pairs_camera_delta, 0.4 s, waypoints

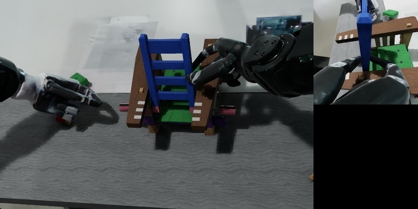R 57 -54 758, -72 39 57, 22 -65 73, 14, tips 3 93 172, 5 131 183, -7 91 119, -28 92 121, -46 95 119. L -114 -1 860, 93 29 -21, 26 -13 96, 3, tips 14 111 161, 16 142 167, 22 103 108, 41 105 108, 58 110 105. Camera 720, -19 -61 -77

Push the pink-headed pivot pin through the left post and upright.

R: position x=+0 y=+0 z=+0 rotation rx=+0.0 ry=+0.1 rz=-0.1 grip=-14 thumb thumb_x=+0 thumb_y=+0 thumb_z=+0 index index_x=+0 index_y=+0 index_z=+0 middle middle_x=+0 middle_y=+0 middle_z=+0 | L: position x=+22 y=+8 z=-1 rotation rx=-0.8 ry=+0.8 rz=-0.6 grip=-1 thumb thumb_x=+0 thumb_y=+0 thumb_z=+0 index index_x=+0 index_y=+0 index_z=+0
